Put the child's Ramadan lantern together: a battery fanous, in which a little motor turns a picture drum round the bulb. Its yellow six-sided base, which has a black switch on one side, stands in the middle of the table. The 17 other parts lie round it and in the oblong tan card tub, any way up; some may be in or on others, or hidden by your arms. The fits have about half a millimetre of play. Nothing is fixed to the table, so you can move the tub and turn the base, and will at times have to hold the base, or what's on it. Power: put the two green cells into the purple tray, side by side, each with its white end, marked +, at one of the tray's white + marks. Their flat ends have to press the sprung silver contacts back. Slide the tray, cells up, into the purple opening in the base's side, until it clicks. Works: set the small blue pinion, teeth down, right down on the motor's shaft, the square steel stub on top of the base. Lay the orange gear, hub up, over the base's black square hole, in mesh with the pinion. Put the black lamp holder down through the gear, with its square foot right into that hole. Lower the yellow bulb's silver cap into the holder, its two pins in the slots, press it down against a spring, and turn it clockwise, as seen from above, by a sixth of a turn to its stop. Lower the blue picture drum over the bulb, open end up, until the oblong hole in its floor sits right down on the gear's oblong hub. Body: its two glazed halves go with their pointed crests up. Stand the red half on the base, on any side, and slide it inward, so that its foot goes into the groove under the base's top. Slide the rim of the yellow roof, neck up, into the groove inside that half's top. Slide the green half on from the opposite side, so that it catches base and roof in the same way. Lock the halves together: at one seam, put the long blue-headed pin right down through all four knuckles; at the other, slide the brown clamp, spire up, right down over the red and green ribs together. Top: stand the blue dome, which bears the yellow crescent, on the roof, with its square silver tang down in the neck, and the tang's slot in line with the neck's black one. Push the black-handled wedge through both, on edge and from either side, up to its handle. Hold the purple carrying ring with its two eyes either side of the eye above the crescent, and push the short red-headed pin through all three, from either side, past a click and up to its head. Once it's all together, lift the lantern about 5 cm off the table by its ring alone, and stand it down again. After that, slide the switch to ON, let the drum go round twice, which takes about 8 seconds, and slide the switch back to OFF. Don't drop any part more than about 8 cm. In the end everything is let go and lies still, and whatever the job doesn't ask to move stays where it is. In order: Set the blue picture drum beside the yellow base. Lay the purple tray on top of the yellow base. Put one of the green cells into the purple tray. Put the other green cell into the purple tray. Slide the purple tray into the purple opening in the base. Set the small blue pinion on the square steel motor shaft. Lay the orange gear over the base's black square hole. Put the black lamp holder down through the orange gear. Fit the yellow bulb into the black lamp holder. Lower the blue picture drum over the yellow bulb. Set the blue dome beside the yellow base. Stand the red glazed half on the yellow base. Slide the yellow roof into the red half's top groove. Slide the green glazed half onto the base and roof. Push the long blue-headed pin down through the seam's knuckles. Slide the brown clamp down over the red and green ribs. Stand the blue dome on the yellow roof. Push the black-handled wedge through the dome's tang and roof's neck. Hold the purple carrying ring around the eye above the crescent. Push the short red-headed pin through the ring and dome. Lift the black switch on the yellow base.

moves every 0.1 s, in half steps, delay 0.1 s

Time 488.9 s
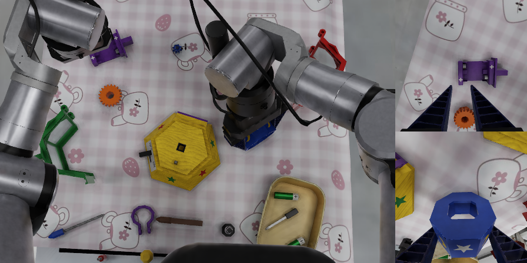C577 R531735300514597478584500554074e560639279 L442728348491597525594500535033e429663271

hold
R500502500500500498514
R500502500500500498511
R500500500500500500509
hold
